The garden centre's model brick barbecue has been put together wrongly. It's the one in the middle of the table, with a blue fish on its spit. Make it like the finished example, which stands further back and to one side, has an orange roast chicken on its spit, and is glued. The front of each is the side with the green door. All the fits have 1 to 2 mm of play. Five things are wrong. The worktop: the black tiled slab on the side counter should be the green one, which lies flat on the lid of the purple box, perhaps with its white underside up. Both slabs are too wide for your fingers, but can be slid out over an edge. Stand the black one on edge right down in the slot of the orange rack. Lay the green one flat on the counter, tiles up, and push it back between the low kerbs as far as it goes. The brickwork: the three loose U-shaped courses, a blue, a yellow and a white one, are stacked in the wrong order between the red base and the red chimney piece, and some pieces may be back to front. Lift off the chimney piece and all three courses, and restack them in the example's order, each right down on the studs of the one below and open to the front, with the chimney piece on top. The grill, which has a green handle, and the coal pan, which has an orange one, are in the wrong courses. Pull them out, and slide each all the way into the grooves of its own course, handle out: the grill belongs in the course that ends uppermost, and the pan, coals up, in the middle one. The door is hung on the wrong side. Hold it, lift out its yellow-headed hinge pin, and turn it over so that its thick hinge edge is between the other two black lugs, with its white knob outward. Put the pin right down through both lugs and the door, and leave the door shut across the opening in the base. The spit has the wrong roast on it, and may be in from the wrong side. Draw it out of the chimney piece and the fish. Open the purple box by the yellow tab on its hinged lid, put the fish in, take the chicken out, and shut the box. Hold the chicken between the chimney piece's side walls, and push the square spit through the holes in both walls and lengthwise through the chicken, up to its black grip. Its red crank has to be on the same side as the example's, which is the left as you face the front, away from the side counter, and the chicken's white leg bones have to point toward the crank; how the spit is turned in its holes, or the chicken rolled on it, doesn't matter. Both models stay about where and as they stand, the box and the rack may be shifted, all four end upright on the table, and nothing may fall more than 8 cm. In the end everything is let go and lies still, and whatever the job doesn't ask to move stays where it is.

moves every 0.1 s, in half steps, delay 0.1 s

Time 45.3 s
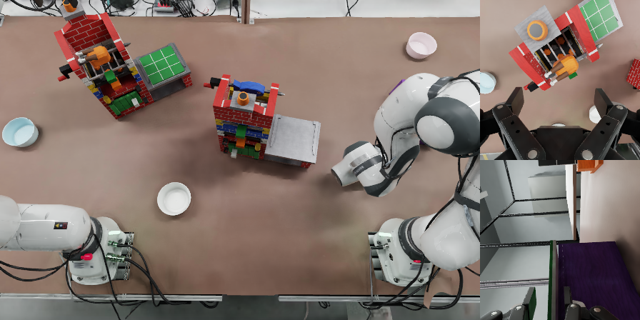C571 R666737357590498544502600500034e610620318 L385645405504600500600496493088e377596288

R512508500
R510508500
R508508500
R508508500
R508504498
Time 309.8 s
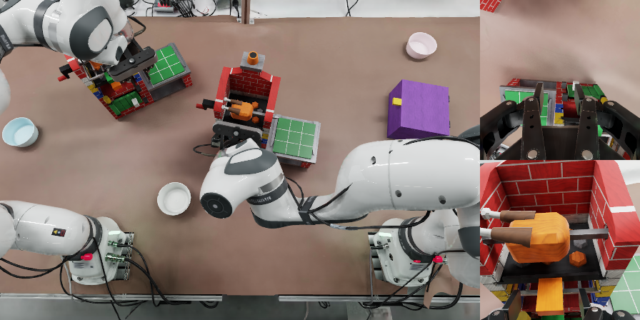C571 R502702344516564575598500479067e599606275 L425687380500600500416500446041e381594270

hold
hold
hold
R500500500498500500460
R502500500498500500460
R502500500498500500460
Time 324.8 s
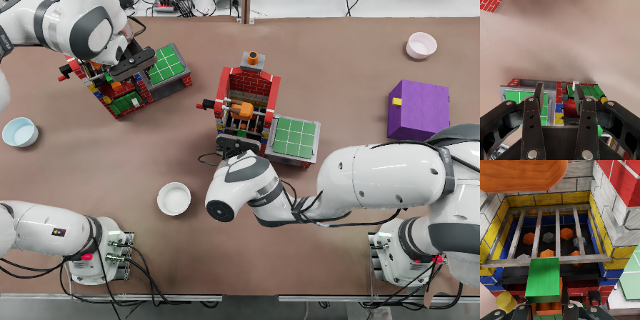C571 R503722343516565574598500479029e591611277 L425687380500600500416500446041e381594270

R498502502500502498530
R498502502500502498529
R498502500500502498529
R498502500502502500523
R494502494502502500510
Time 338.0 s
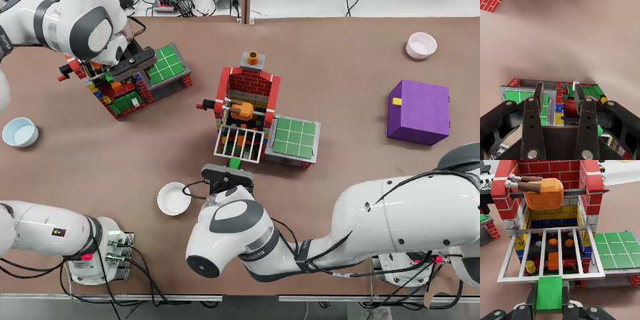C571 R497701316517562576598499479029e595607267 L425687380500600500416500446041e381594270

R498504512
R500504514
R500504518
R500504520
R500502524
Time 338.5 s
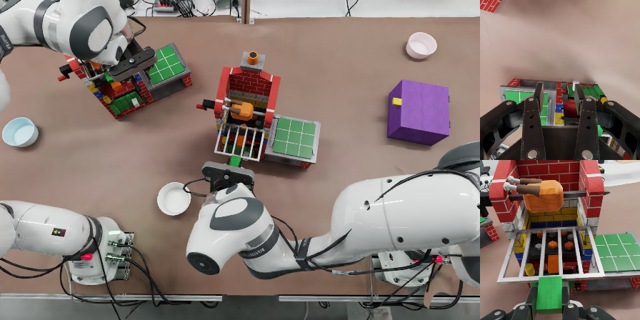C571 R498702318517562577598499479029e595607268 L425687380500600500416500446041e381594270

R500502520
R502502518
R502502516
R500502512
R500502508
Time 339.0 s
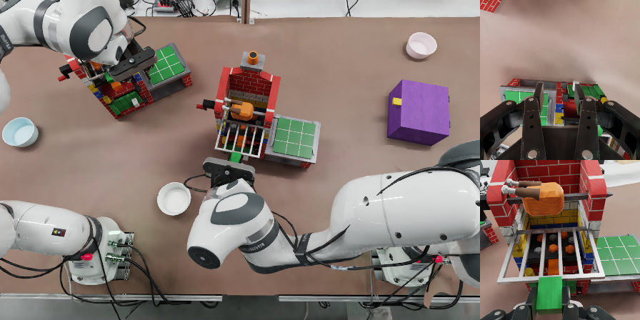C571 R498702321518561577598500478029e595607268 L425687380500600500416500446041e381594270

R500500506
R500500504
R500500504
hold
hold
hold
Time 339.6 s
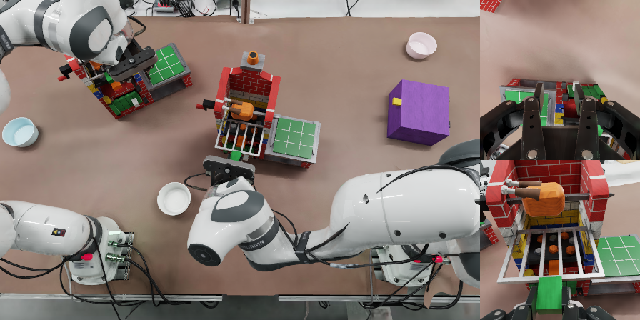C571 R498702322517562577598500478029e595607269 L425687380500600500416500446041e381594270

hold
hold
hold
hold
hold
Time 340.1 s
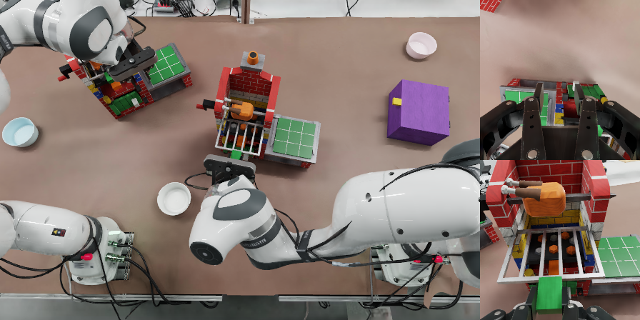C571 R498702322516562576598499480029e596607269 L425687380500600500416500446041e381594270

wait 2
R502500510
R504500522
R506500534
R508500544
R510500550
R512500552
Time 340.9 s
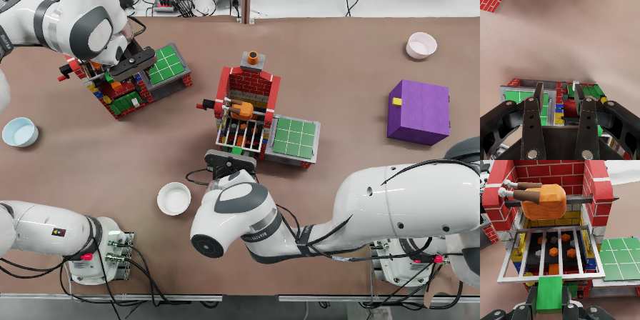C571 R499702327516564575598499479029e597606270 L425687380500600500416500446041e381594270

R512498552
R512498552
R512498550
R512498548
R510496536
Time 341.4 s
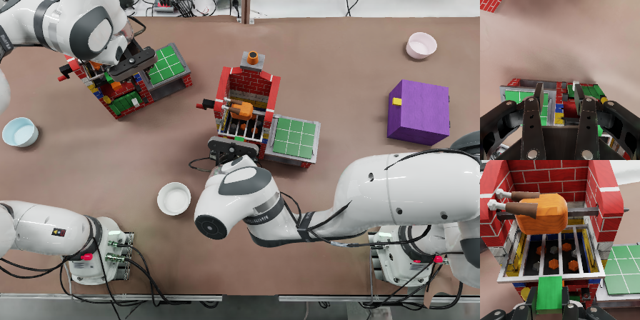C571 R500702335516564575598499479029e597606272 L425687380500600500416500446041e381594270

R508496534
R508496530504502498490
R508496530
R506496524
R504498524
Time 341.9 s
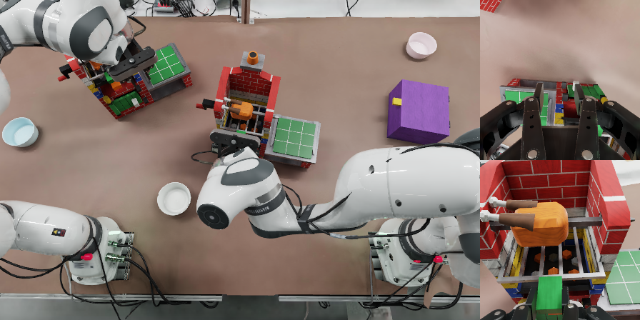C571 R501702339517564575598499479029e598606273 L425687380500600500416500446041e381594270

R504498526
R504498524
R504498524
R504498522
R504498518
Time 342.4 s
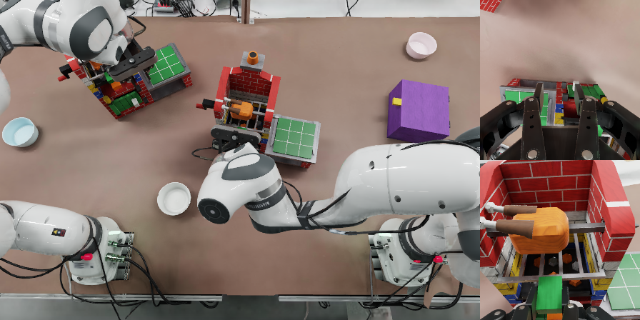C571 R502702341517564575598499479029e598606274 L425687380500600500416500446041e381594270

R504498516
R504498512
R504498512
R502498512
R502498510
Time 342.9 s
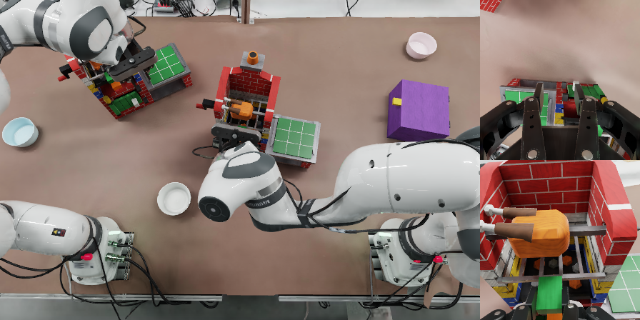C571 R502702342517564575598499479029e598606274 L425687380500600500416500446041e381594270

R500498506
hold
hold
hold
hold
R498500500502500502530
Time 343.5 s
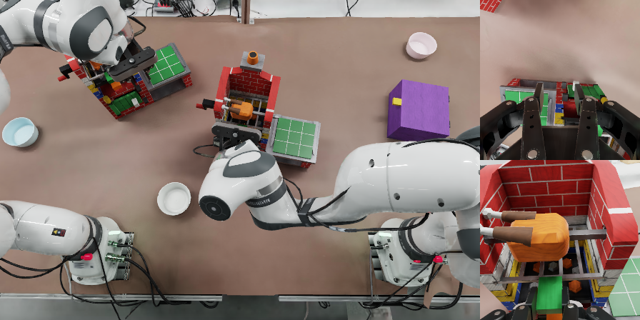C571 R502702343517563576598499479029e598606274 L425687380500600500416500446041e381594270

R498500500502500502530
R500500500502502502530
R500502498500502502522
R502504496500502500509
R502504496
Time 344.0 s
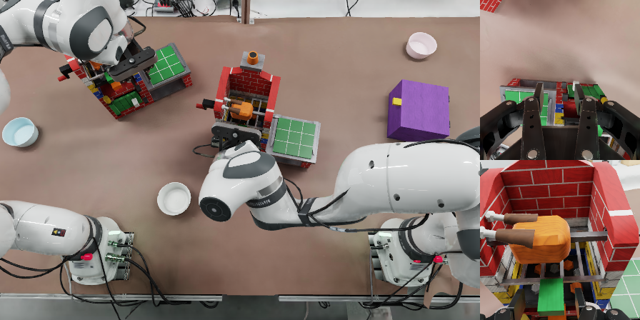C571 R502701344517562577598499479058e598606274 L425687380500600500416500446041e381594270

R502504498
R502504498
R502504498
R502504498
R502504498
R502504498
R498492484
R494480470
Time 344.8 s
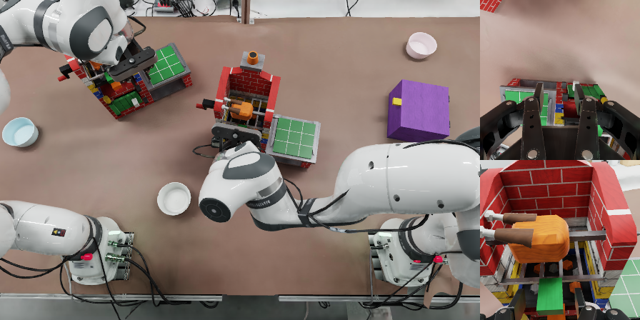C571 R502701343517562577598499479058e598606274 L425687380500600500416500446041e381594270

R490472460
R488464454
R490464458
R494468464494502502500
R498474472494502502500
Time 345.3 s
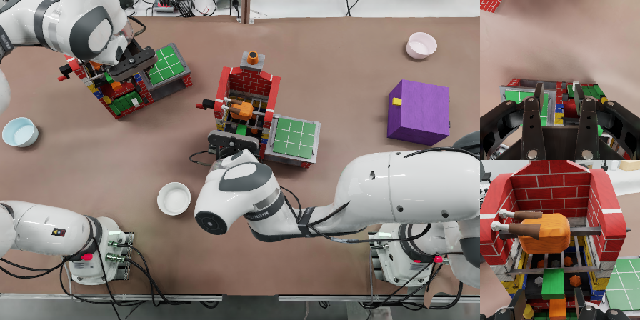C571 R500698338517560578598499480058e598606272 L425687380500600500416500446041e381594270

R500478478494502502500
R502492478494504500500
R500504472494506498500
R498532466494508496500
R492558460494508496500
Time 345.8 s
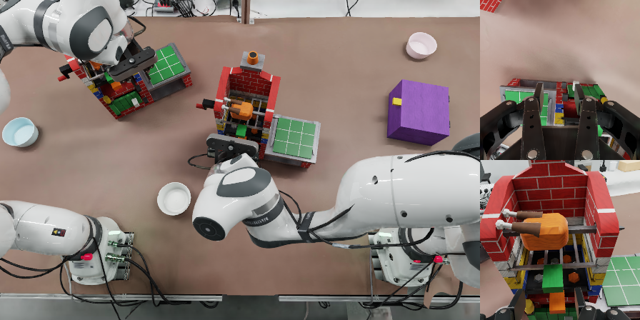C571 R500697335518560578598498479058e597606271 L425687380500600500416500446041e381594270

R490572470492504500500
R490576482490502502500
R492564494488500504500
R494552500488496506500
R500544514488496508500
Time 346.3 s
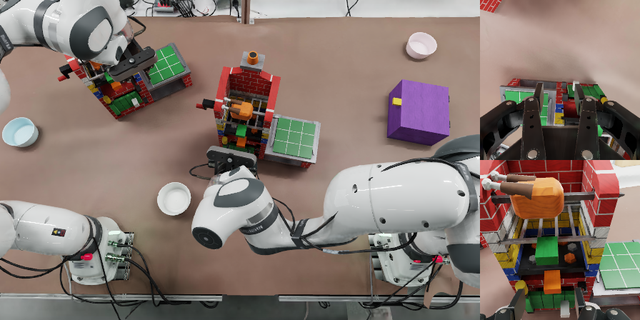C571 R500708331520560577597497478058e593609271 L425687380500600500416500446041e381594270

R504542526490496508500
R506540536492498506500
R506540542494498504500
R502534540496496504500
R498532538498496504500
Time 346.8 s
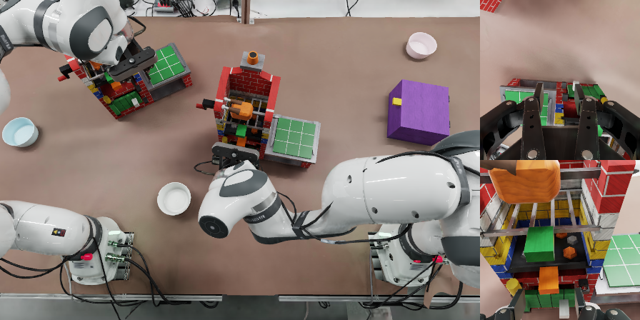C571 R502715335519564575597498478058e593609273 L425687380500600500416500446041e381594270

R496530534
R494528532
R494526530
R494524528
R494520524498496504500
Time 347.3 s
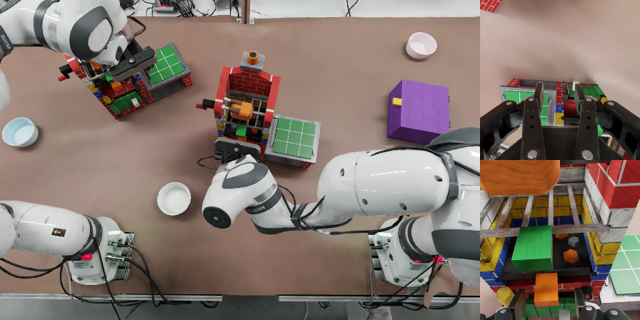C571 R503720340519564575597498477058e591611275 L425687380500600500416500446041e381594270

R494516520498496504500
R492510514498496504500
R492506510498496504500
R490504508498496504500
R490504508498496504500
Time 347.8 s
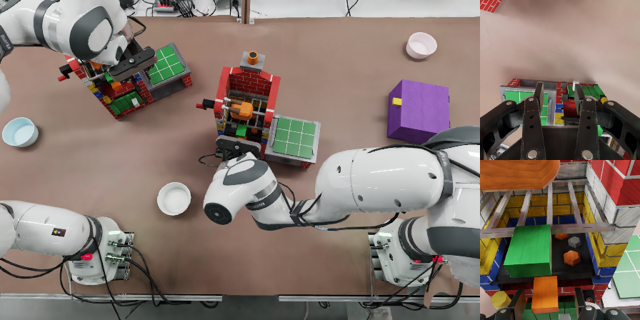C571 R504722342519564575597498477058e590611276 L425687380500600500416500446041e381594270

R490504508498496504500
R494504508
R496504506
hold
hold
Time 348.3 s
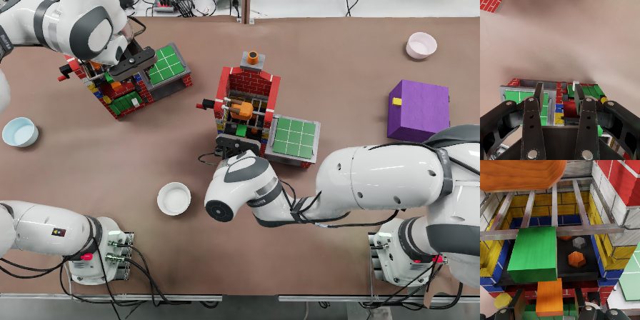C571 R503722344516565574598500479058e590611276 L425687380500600500416500446041e381594270

hold
hold
hold
hold
hold
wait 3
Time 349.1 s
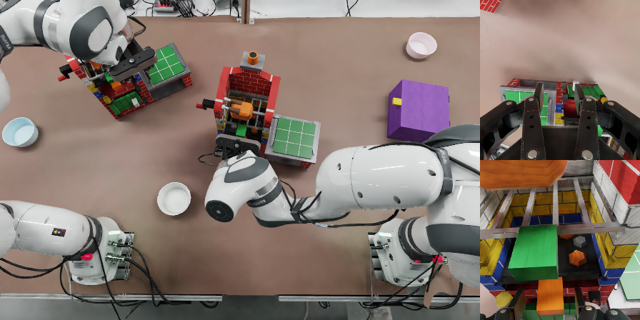C571 R502723343516565574598500479058e590611276 L425687380500600500416500446041e381594270

hold
R502498500500500498460
R502498500500500498460
R502498500500500498460
R502498500500500498460
R502498500500500498471
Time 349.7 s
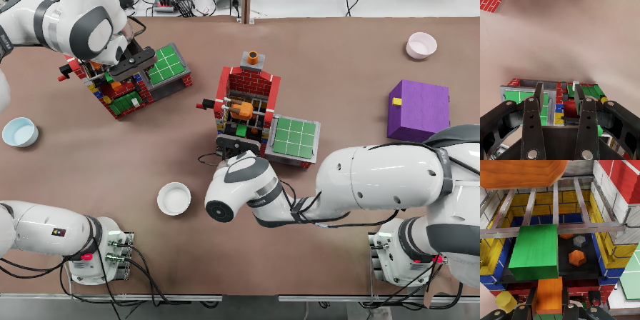C571 R502723343516565574598500479029e590611276 L425687380500600500416500446041e381594270

R502498500500500498471
R502498500500500498471
hold
hold
hold
hold
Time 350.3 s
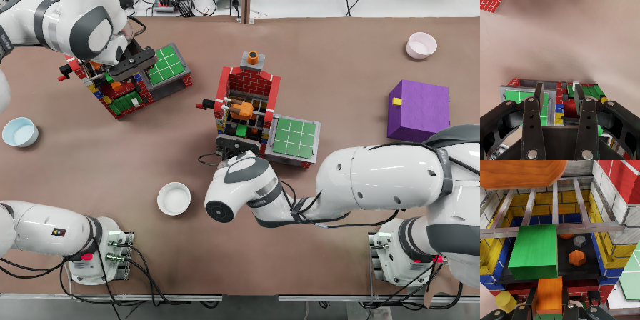C571 R503723343516565574598500479029e590611276 L425687380500600500416500446041e381594270

R500500492
R498500482
R494500464
R490500446
R485500428
R483500416
R481500408
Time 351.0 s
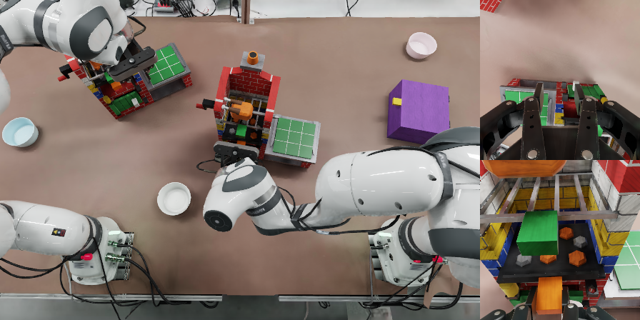C571 R501722336516564575598498481029e590611274 L425687380500600500416500446041e381594270

R479500408498504504490
R479500412498506504490
R479500416498506504490
R479500426498508504490
R480500434498508504490
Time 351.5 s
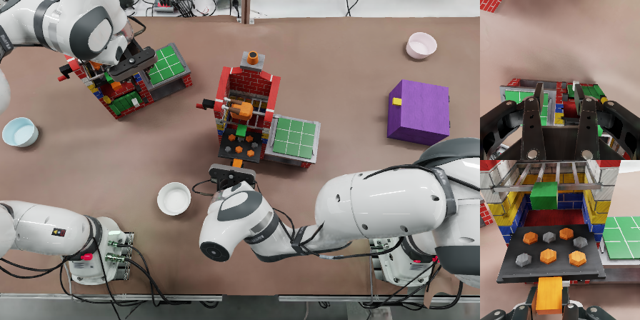C571 R499722321515564576598498483029e590611270 L425687380500600500416500446041e381594270

R484488450498508504490
R486476462498508504490
R490464478496508504490
R494456490496508504490
R498456494496506502490
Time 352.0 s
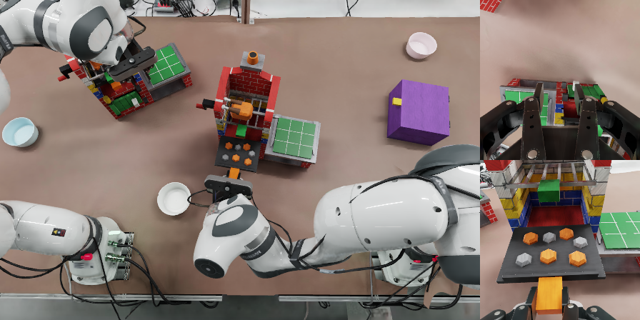C571 R496719314515563576598499482029e589612268 L425687380500600500416500446041e381594270

R504458496496504502490
R506462494494504502490
R508468494494504502490
R508476494494504500490
R508482494494504500490
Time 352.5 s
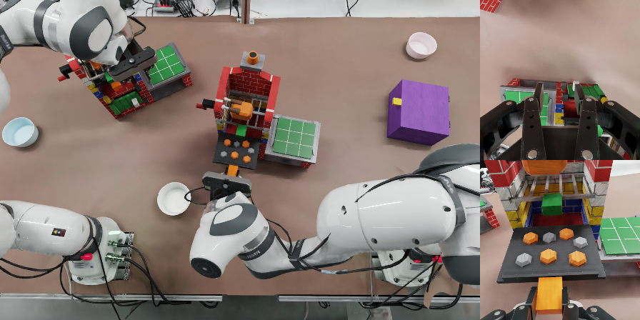C571 R496714315515563576598500481029e590611268 L425687380500600500416500446041e381594270

R508486492494504500490
R506488492494504500490
R506488492494504500490
R504486494
R502488498
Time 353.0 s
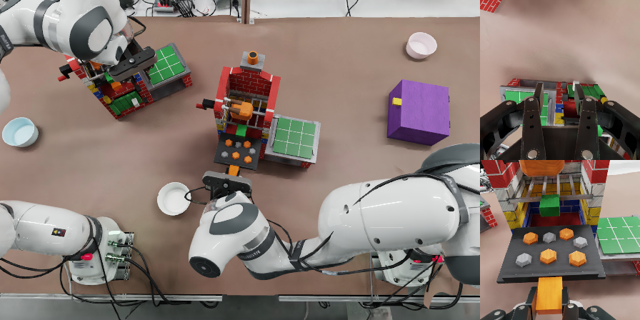C571 R496713314516564575598499480029e591610268 L425687380500600500416500446041e381594270

R502494500
hold
hold
R500504498
R500504498
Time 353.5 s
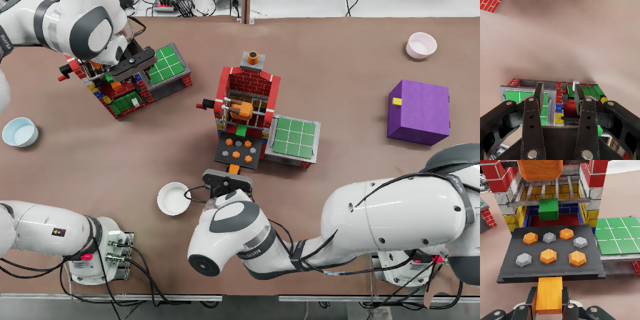C571 R496712314516565574598499479029e592610268 L425687380500600500416500446041e381594270

R502504500
R502504500
R502504500
R502504500
R502504500
R500504500
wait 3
R498502504
R498500508502500500490
R498500510
R496500512504498498490
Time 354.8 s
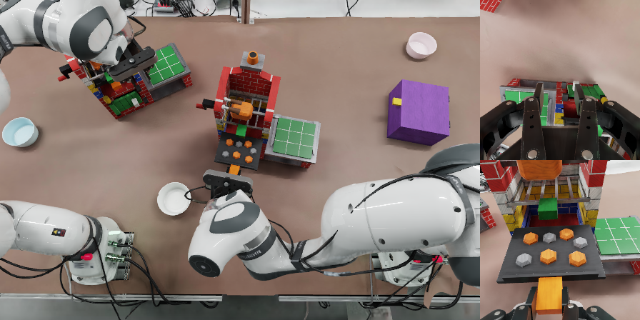C571 R497712314517565574598499479029e592610267 L425687380500600500416500446041e381594270

R496500510
R496500508
R496498508
R494498506
R494498506
R494498506
R494498506
R494496506
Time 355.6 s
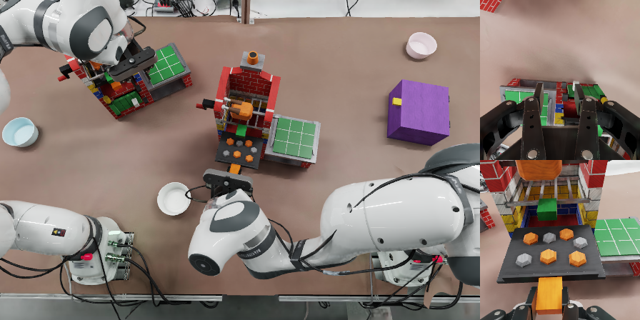C571 R497712315517564575598498479029e591610268 L425687380500600500416500446041e381594270

R494496504
R496498502
R496498502
hold
hold
